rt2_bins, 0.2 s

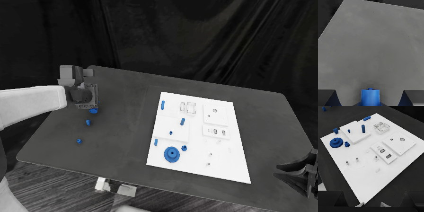R 287 -334 116, 48 64 -59, 79 -61 -2, 30. L 459 368 40, 63 19 -75, 27 -96 -2, 30. Camera 128 34 548, 61 6 -79, 17 -98 5

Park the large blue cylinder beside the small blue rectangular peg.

0 128 128 128 128 128 128 152 129 128 128 129 128 127 255
